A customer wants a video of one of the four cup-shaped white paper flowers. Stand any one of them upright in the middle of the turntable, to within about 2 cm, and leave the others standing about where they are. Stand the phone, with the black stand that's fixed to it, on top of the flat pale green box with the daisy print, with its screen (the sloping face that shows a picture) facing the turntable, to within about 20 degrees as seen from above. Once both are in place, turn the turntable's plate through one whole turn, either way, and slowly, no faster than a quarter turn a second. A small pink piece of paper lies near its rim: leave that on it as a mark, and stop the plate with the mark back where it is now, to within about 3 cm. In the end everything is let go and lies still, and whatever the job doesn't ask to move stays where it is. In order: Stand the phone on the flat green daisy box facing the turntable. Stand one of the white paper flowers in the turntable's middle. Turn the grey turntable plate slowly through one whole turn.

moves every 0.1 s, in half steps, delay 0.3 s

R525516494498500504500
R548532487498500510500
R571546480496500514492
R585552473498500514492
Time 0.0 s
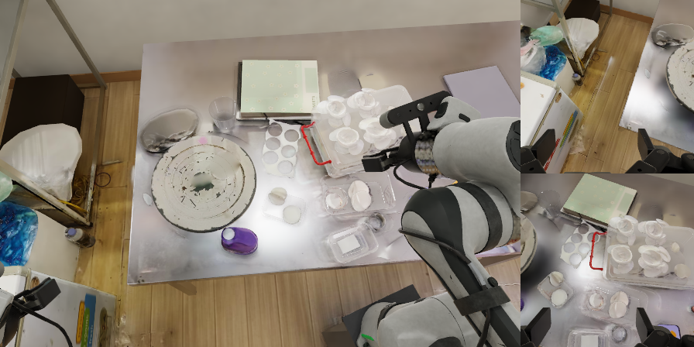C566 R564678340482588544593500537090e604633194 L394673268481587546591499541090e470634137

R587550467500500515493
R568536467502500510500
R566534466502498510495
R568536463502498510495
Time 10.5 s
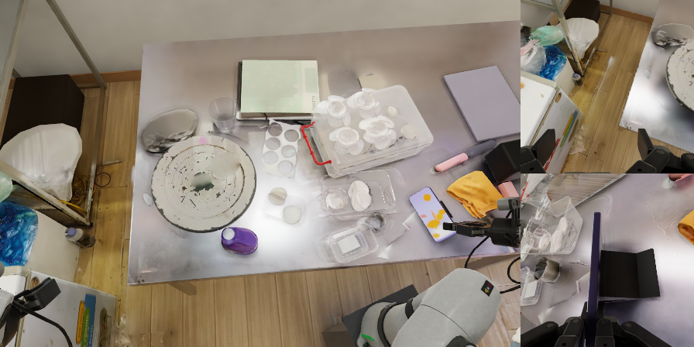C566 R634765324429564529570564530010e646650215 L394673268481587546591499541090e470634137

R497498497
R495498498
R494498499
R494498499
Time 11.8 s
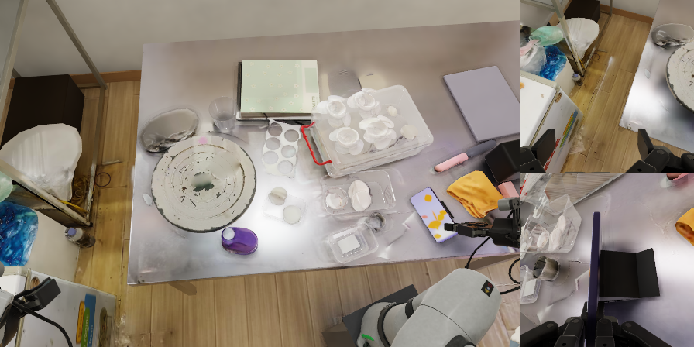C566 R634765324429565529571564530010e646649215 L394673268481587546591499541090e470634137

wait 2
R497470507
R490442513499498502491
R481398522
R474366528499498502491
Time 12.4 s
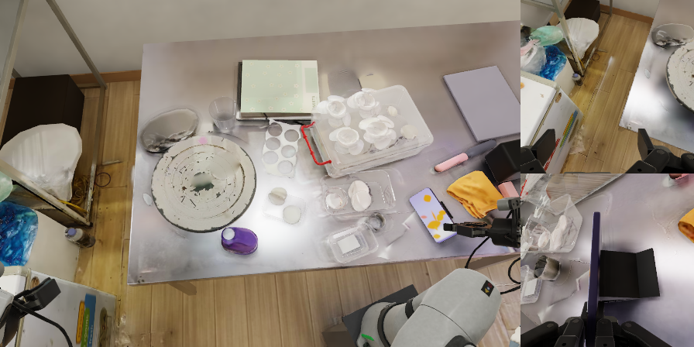C566 R634764324429565528570564531010e645648215 L394673268481587546591499541090e470634137

R469350530
R465348528498498499491
R458352534
R455358541500498500491
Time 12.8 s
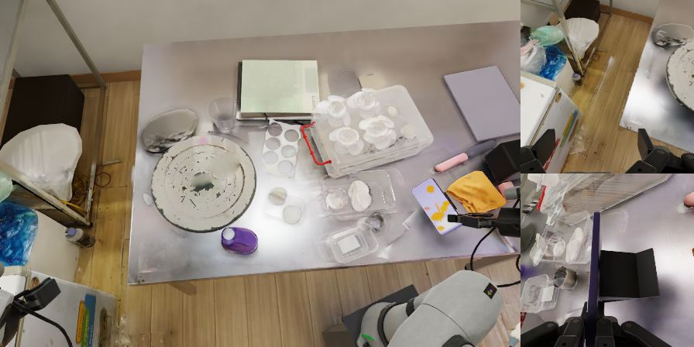C566 R631747328428564527569565532010e641644213 L394673268481587546591499541090e470634137

R442370559501498503491
R431378574503496503491
R429408580503494503491
R430430582502490505491
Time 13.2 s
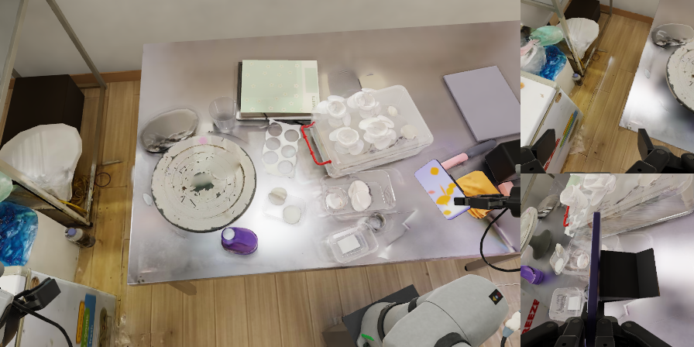C566 R625725333429566524570563533010e634637212 L394673268481587546591499541090e470634137

R432448581502490505491
R454462571502494505491
R460468578503496503491
R460474583505496504491
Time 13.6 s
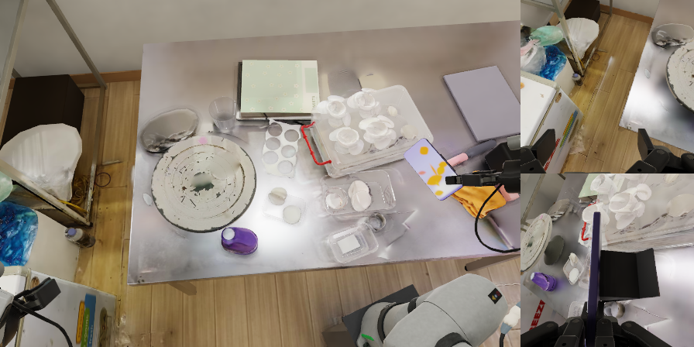C566 R613714342427566520568564537010e635634216 L394673268481587546591499541090e470634137

R453476593505496504491
R463480582505496504491
R460484587503496503491
R459486589502496505491
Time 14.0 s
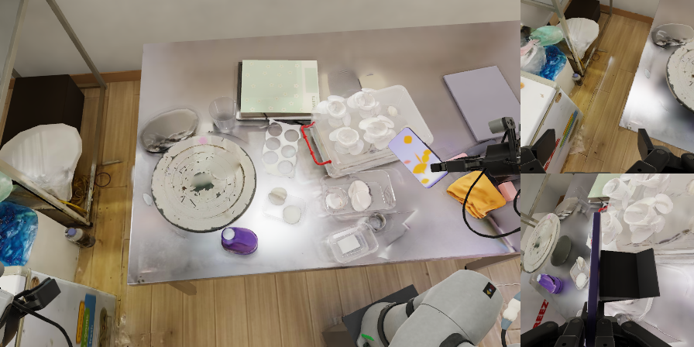C566 R605712349426566516565564541010e639633224 L394673268481587546591499541090e470634137

R452488597502496505491
R461488586502498505491
R458488588503498503491
R457488590505498504491
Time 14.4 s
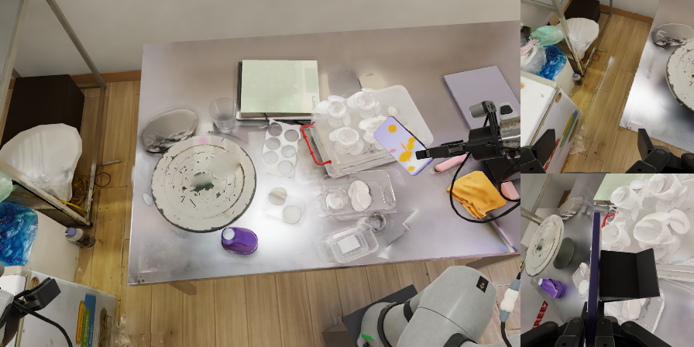C566 R597711357426566512564564543010e641632233 L394673268481587546591499541090e470634137

R452488597505498504491e518510596
R461488586504498506491
R457488590502498505491
R455488594502496505491
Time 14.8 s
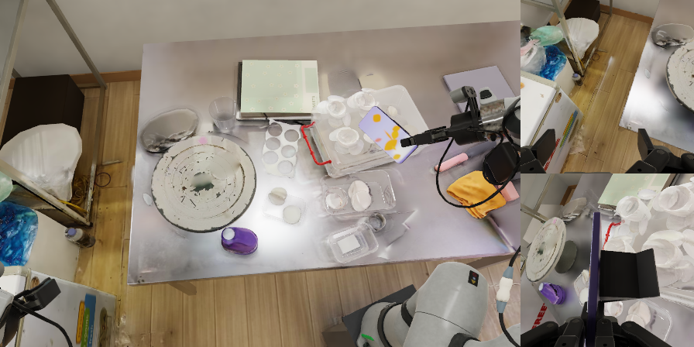C566 R588711366425566509562563547010e644632246 L394673268481587546591499541090e470634137

R448488599502496505491
R458488588
R454488591502498505491
R451488592503498503491
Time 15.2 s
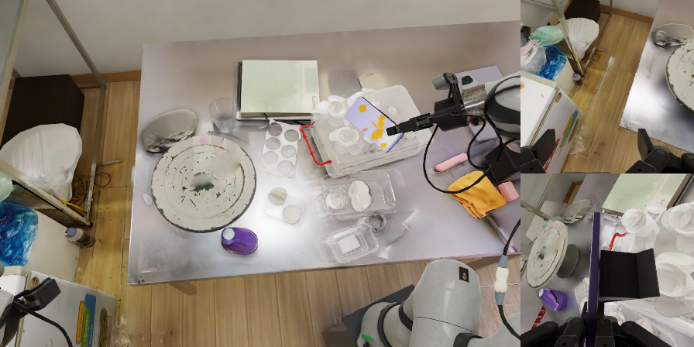C566 R581711374425566505559564549010e645632255 L394673268481587546591499541090e470634137

R446488599503496503491
R455488589
R451488592502498505491
R448490595502498505491
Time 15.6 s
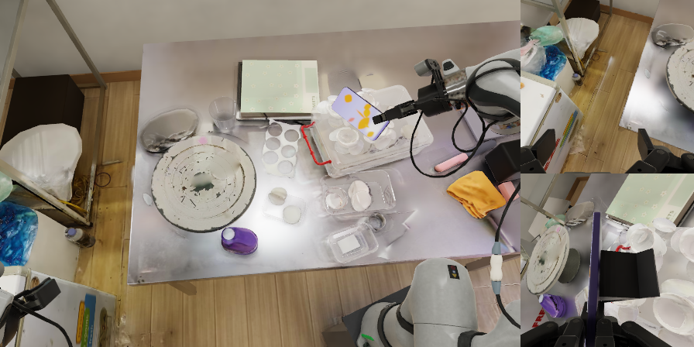C566 R572711384425566501557564552010e644634269 L394673268481587546591499541090e470634137

R444490600502496505491
R451490588502498505491
R447490588501496507491
R444490589500494509491e484552592
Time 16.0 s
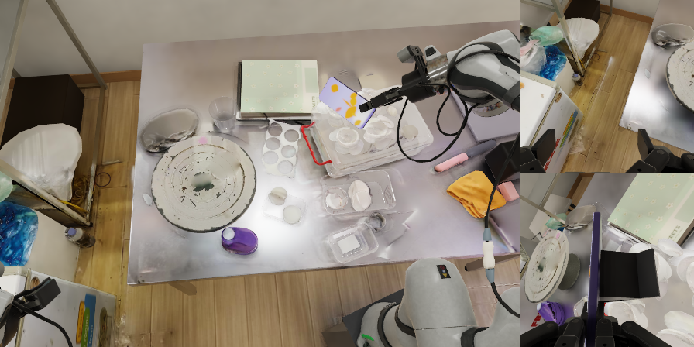C566 R564711393425567499555563554010e641635280 L394673268481587546591499541090e470634137

R442490594500492509491
R451492583500494509491
R447498588500494509491
R446502590498492508491
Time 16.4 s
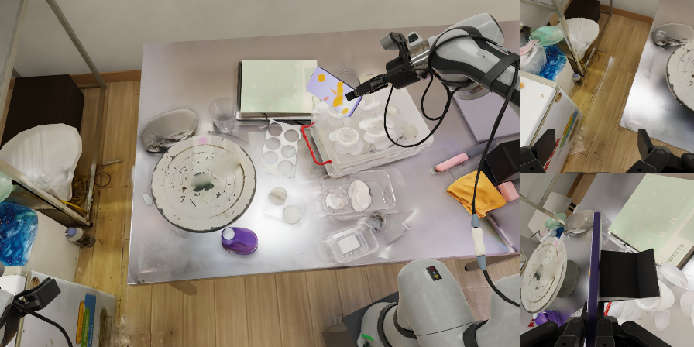C566 R557711401426567497554562556010e637637290 L394673268481587546591499541090e470634137

R441504596499492506491
R449506587499492506491
R446508590499492506491
R443508591499492506491
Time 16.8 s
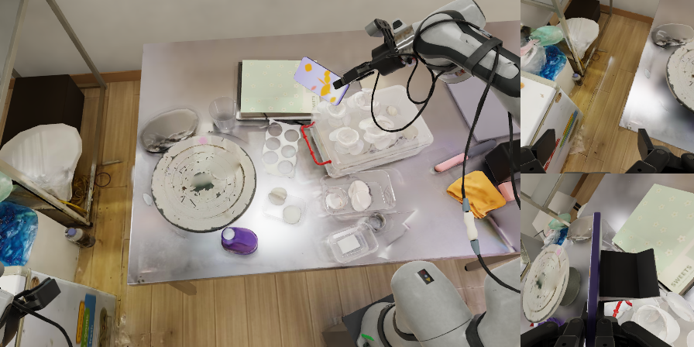C566 R549709409425566494551563558010e632641300 L394673268481587546591499541090e470634137

R440508598500492504491
R449508589500494504491
R444518589500494504491
R443528591500492504491
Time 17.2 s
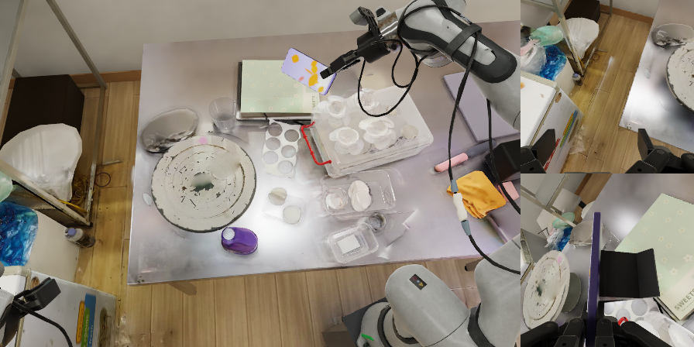C566 R540709419425566489547564561010e625648312 L394673268481587546591499541090e470634137

R439536595500490504491
R448534584500492504491
R451556579501494503491
R460574569
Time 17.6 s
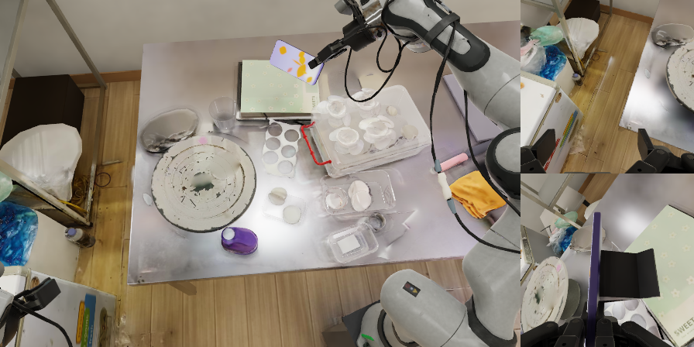C566 R532710427426565485543564563010e615656322 L394673268481587546591499541090e470634137

R463590567
R472574556504498502491
R480580544505498502491e416592530
R487586534505498502491
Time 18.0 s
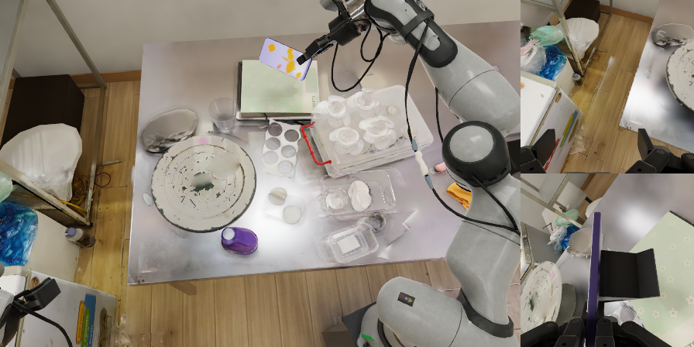C566 R525718435426565482542566563010e602667330 L394673268481587546591499541090e470634137

R490596526505498502491
R491578520505498502491
R492580518507498503491
R488576517508498502491
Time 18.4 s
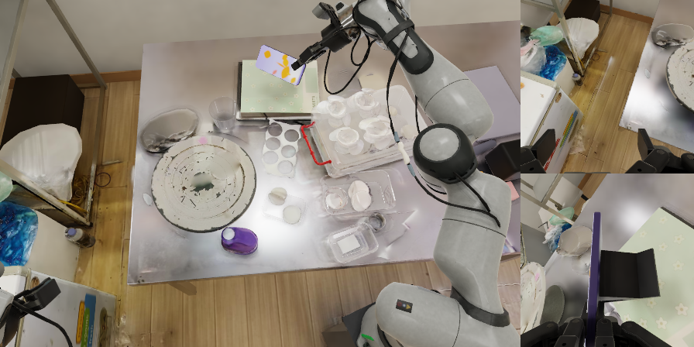C566 R524728438426565481541566563010e595676333 L394673268481587546591499541090e470634137

R488572517509498500491
R487564518509498500491
R486558522510500498491e444548503
R486552522510500498491
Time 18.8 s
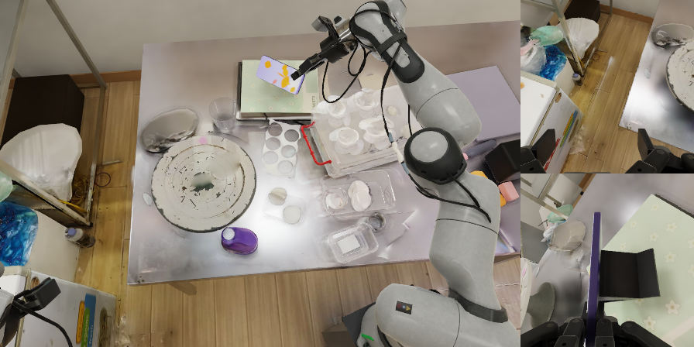C566 R524740438425563480540567562010e593684334 L394673268481587546591499541090e470634137

R485544518510498498491
R484534515509498500491
R487528514506498501491
R488526512506498501491
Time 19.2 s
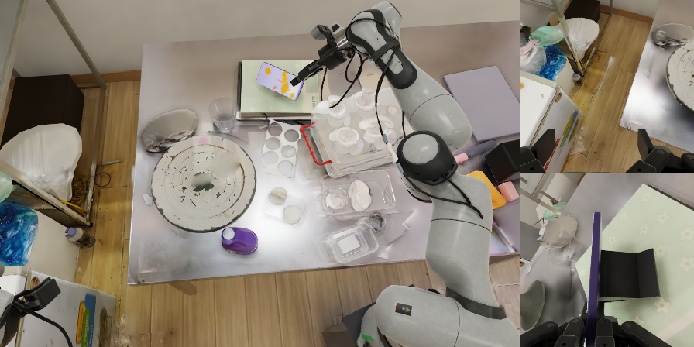C566 R524748439426564480540567563010e590689334 L394673268481587546591499541090e470634137

R489526510507498499491
R487528509507498499491
R487524509507498499491
R488518508507496499491
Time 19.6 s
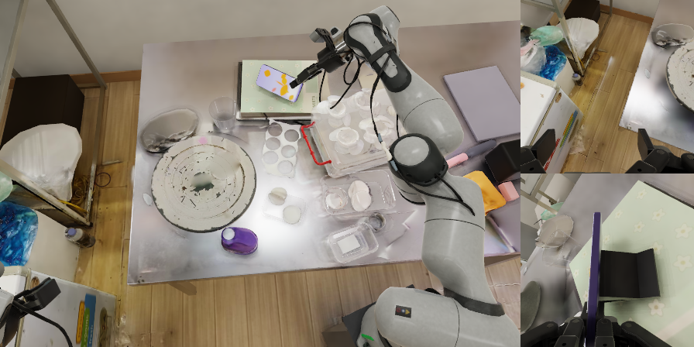C566 R524751439425563480540567563010e587692334 L394673268481587546591499541090e470634137

R490512508507496499491
R490508508508496497491
R488506508508496497491
R488506508508496497491
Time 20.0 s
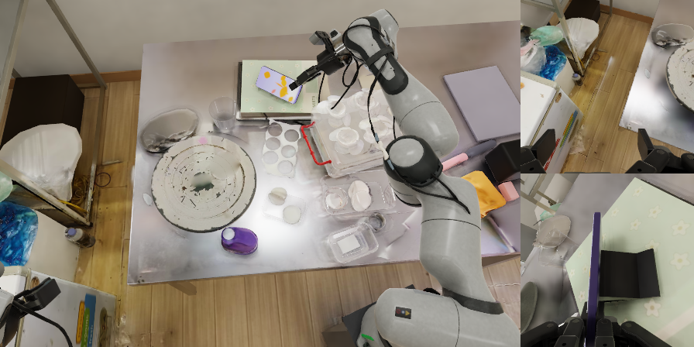C566 R524753439425563481540567563010e585694334 L394673268481587546591499541090e470634137

R490508507505498498491
R497508507
R504506506
R507504503
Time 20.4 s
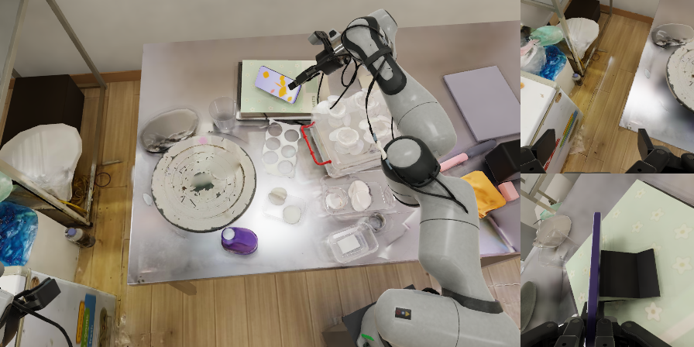C566 R523753440425563481539566564010e584694334 L394673268481587546591499541090e470634137

R508500502
R506500501
hold
hold
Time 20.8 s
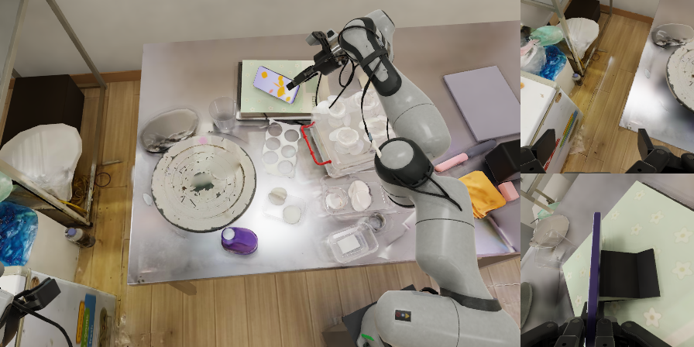C566 R522754440425564482540565565010e581695334 L394673268481587546591499541090e470634137

hold
R499500497500500500531
R499500497500500500531
R499500497500500500531
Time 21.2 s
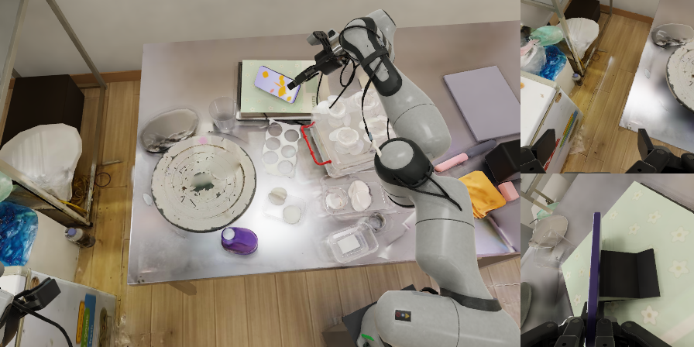C566 R523754441425564482540564565010e581695334 L394673268481587546591499541090e470634137

R499500497500500500518
R499500497500500500505
hold
hold
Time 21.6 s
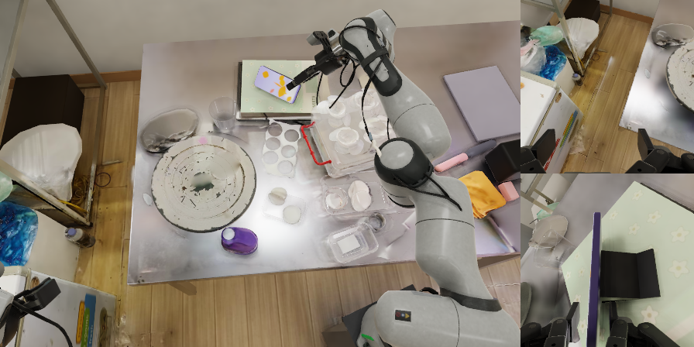C566 R523754441425564482540564565041e581695334 L394673268481587546591499541090e470634137

hold
hold
hold
hold
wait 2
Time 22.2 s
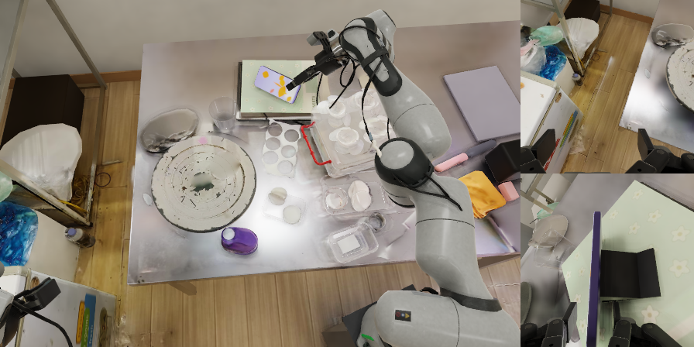C566 R523755440425564482540565565041e581695334 L394673268481587546591499541090e470634137

hold
hold
hold
hold
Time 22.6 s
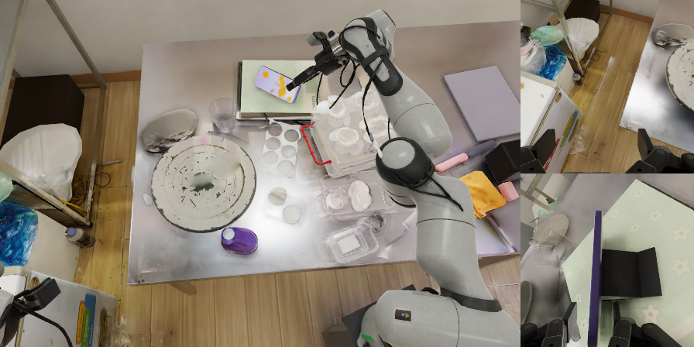C566 R523754440425564482539565565041e582695334 L394673268481587546591499541090e470634137

R521484507
R541464512
R568440511501500498500
R583422505502496496500
R589408479507486485509
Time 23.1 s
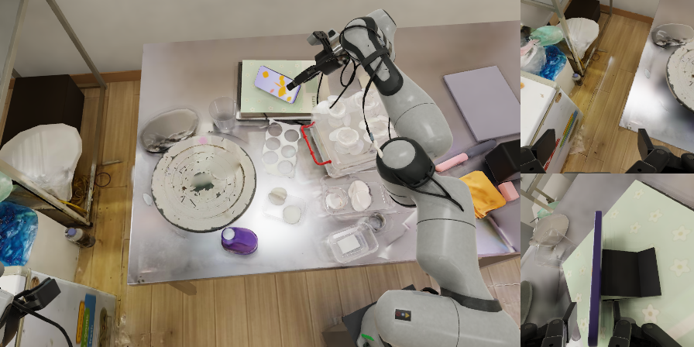C566 R524753441425564483540564565041e583694334 L394673268481587546591499541090e470634137

R584402459512478475509
R580402440517472464516e642332464
R582406421521468455508e645314447
R593416406524466447515e636306428
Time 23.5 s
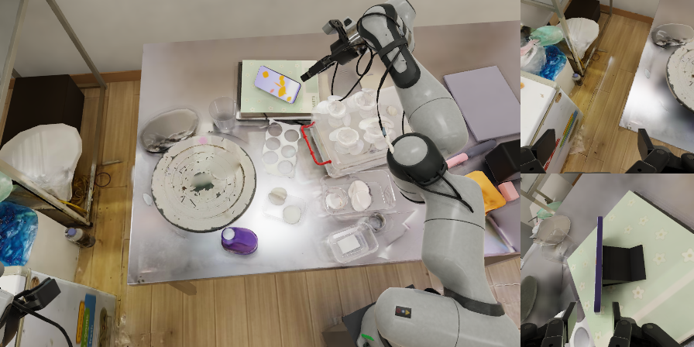C566 R536741442428567483541561568050e591685334 L394673268481587546591499541090e470634137

R600422396525464445508
R593444397523468449515
R582462408523470455508
R560476426520476465507
